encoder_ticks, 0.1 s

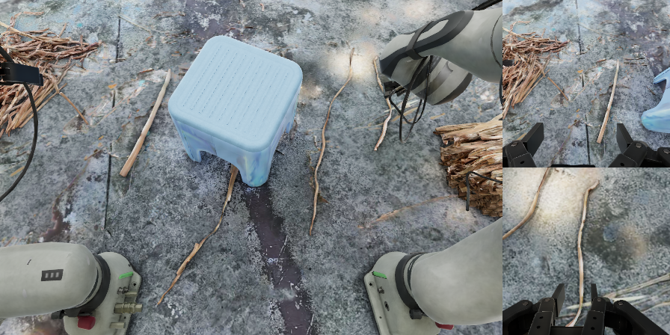R joints 9 20 -12 -137 35 167 -47, 546 -438 51, 24 5 -97, 20 -98 0, 36. L joints 6 -63 4 -161 1 126 7, 350 435 395, 48 0 -88, 0 -100 0, 88. Camera 3 0 877, 34 0 -94, 0 -100 0
2154,2273,1916,493,2444,3946,1511,36,2111,1333,2094,218,2056,3482,2129,88

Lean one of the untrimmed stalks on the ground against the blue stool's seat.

2129,2305,1947,510,2477,3967,1482,36,2111,1333,2094,218,2056,3482,2129,88
